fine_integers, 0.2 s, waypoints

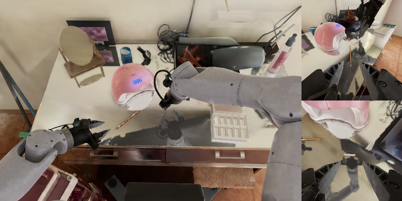R 514 -29 49, 24 19 -95, 64 -77 0, 55. L 384 225 72, 57 -62 -55, -73 -68 0, 39. Camera 13 5 860, 53 5 -84, 3 -100 -4
51368,-2947,4883,-28273,-10277,-4415,5533,38416,22539,7162,22621,-9846,12250,3940

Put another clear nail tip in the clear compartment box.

51648,-1771,4583,-28390,-9928,-4501,5620,38432,22552,7148,22622,-9820,12259,3984
